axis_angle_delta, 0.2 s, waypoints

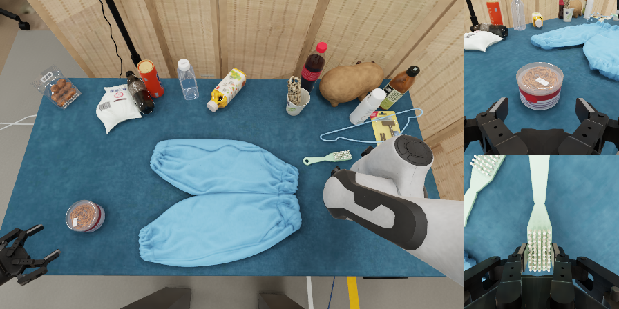R 441 -347 69, -1 1 -100, -69 -73 0, 29. L 260 484 79, 67 -61 -42, -67 -74 0, 85. Camera 244 -24 837, 37 2 -93, 5 -100 0

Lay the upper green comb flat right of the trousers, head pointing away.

right position: -1.0 -0.5 0.4; rotation: -0.02 -0.02 -1.00 24.9; gripper: 0.0
left position: 0.0 0.0 0.0; rotation: 0.57 0.24 -0.79 0.1; gripper: 8.5
